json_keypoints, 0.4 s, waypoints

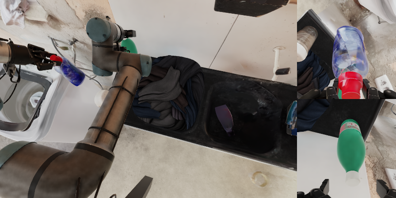R 858 -88 330, 58 16 -80, -25 97 1, 87. L 618 137 407, 44 -31 -84, 60 80 2, 46. Camera 389 -446 960, 26 20 -94, 28 -95 -13
{"right": {"points": [788.7, -107.0, 425.8, 871.3, -139.8, 329.0, 844.3, -36.0, 330.1]}, "left": {"points": [566.0, 174.3, 508.0, 638.3, 162.7, 407.4, 598.7, 110.5, 406.3]}}

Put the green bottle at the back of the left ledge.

{"right": {"points": [764.1, -113.5, 460.7, 846.0, -146.5, 363.3, 818.8, -42.5, 364.5]}, "left": {"points": [566.1, 174.2, 507.9, 626.2, 146.6, 407.0, 611.0, 126.6, 406.6]}}
